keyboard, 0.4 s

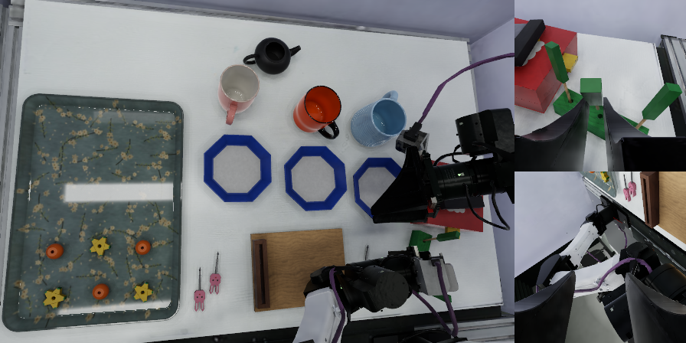R 314 491 16, -86 49 -12, 51 82 -27, 48. L 494 596 -84, 99 -6 13, 12 -12 -99, 13. Camera 708, 21 97 15, 98 -21 0

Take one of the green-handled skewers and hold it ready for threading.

R> w1 L> a87 w16 i13 q16 j13 x13
